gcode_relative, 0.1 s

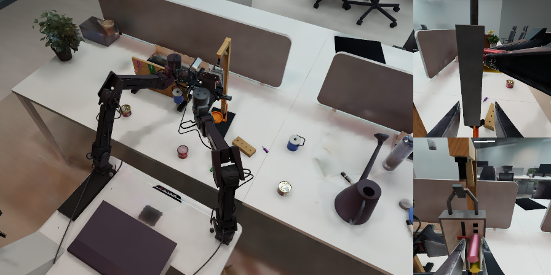R 437 -26 334, 99 12 -2, 12 -99 2, 20. L 453 9 283, 12 -99 -1, -99 -12 3, 38. Camera -399 -448 1189, 53 30 -80, 49 -87 0

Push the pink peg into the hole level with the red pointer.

T1 G91 G1 X0.0 Y0.0 Z0.0 A0.0 B0.0 C0.0 S19.8
T2 G91 G1 X0.1 Y0.4 Z0.8 A0.1 B-0.2 C-0.2 S38.5
